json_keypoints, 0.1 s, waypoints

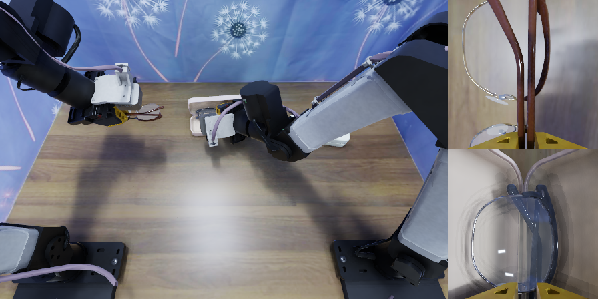R 348 19 36, 63 60 -50, 57 8 82, 9. L 278 228 129, 20 -35 -91, -98 -3 -21, 7. Camera -14 12 498, 48 -1 -87, -1 -100 0
{"right": {"points": [273.0, -52.7, 96.2, 340.1, 17.9, 24.7, 356.5, 20.1, 47.9]}, "left": {"points": [253.5, 269.8, 238.4, 264.8, 227.4, 125.9, 291.1, 228.2, 131.5]}}

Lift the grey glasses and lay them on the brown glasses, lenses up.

{"right": {"points": [272.8, -54.0, 95.3, 340.7, 16.9, 24.9, 356.7, 18.8, 47.8]}, "left": {"points": [252.9, 269.8, 238.0, 266.3, 227.6, 125.9, 288.3, 228.3, 130.5]}}
